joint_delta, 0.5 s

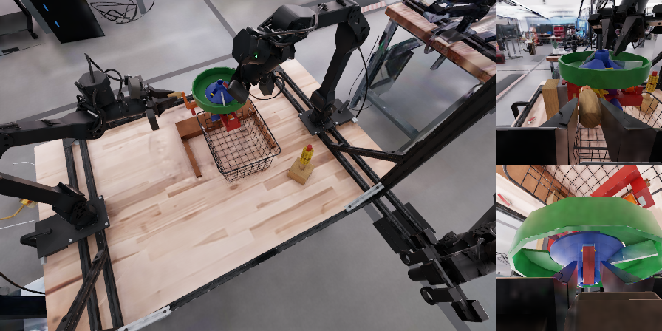R joints 5 85 90 -65 31 -138, 63 -106 291, 47 46 -75, -70 71 0, 20. L joints 31 78 40 32 33 4, 129 60 264, -4 -100 -9, -100 4 -2, 19. Camera -445 102 774, 44 -23 -87, -46 -89 1

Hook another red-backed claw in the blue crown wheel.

R500500500500500500499 L452466479493452496481
